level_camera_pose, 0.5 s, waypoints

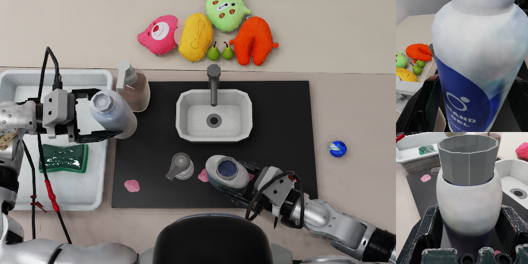R 26 768 184, -85 26 46, 48 2 88, 45. L -168 670 270, 95 25 16, 12 16 -98, 54. Camera 849, -4 94 33, 100 4 0
R506692296415526546548502588045 L458667317595525516512516402054

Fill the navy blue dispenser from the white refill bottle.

R506690296414523546547500588028 L484669321597514522501584445038
